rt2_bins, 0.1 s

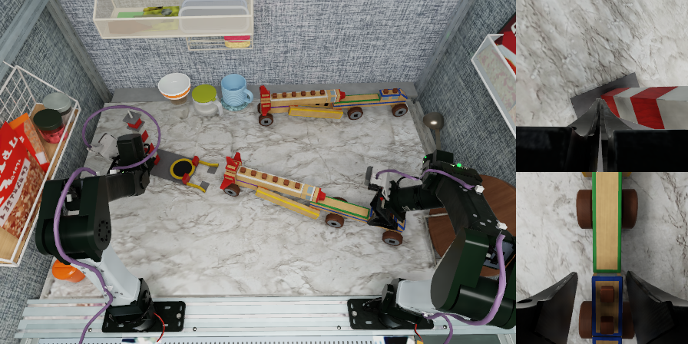R 237 -285 94, 23 67 -71, 94 -33 -2, 53. L 447 382 46, 72 43 -55, 68 -58 43, 0. Camera -117 3 859, 54 1 -84, -1 -100 -2

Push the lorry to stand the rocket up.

0 128 128 127 128 128 128 93 127 128 127 127 129 128 255
